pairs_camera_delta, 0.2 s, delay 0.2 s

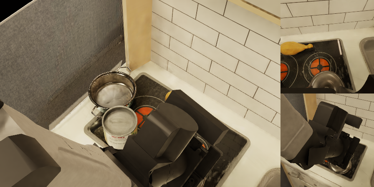R 73 130 633, 54 -5 84, 69 60 -41, 55. Camera 636, 0 -57 -82

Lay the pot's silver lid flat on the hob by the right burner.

position x=-17 y=-27 z=-69 rotation rx=+2.4 ry=+2.2 rz=-1.4 grip=+19
